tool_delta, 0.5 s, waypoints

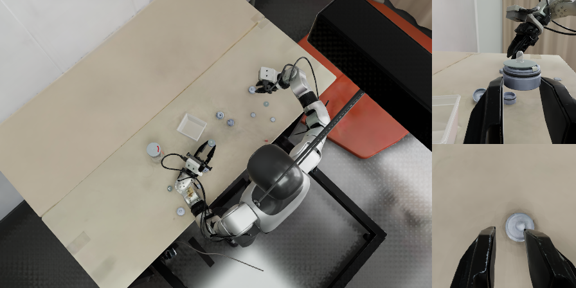R 166 1340 618, -71 70 6, 10 3 99, 21. L -16 1302 375, 56 -21 80, 82 -1 -57, 26. Camera 1392, 0 96 28, 100 0 0

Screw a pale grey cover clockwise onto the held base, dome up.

R493511496496498501501 L500501500500500500474
